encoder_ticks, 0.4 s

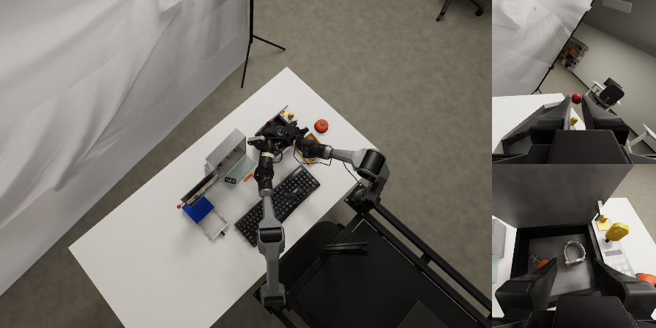R joints 7 108 -64 -56 26 73, 459 -243 116, 65 -19 -74, -19 -98 8, 56. L joints -40 134 -110 34 -23 -68, 503 -171 261, 62 -79 -1, -62 -50 60, 17. Camera 189 252 1434, 21 -19 -96, -68 -73 -1
2131,3274,1319,1408,2345,2878,56,1589,3578,797,2435,1789,1270,17

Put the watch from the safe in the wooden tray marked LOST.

2120,3314,1298,1395,2327,2938,57,1586,3587,791,2430,1781,1276,15
